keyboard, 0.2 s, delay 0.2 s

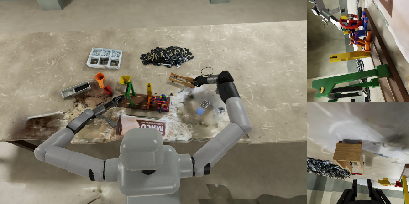R 278 1051 739, -60 69 41, -48 10 -87, 20. L -223 1055 609, 79 9 61, -13 99 2, 20. Camera 1145, -1 88 48, 100 1 0

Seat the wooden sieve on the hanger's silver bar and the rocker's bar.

R> a1 f1
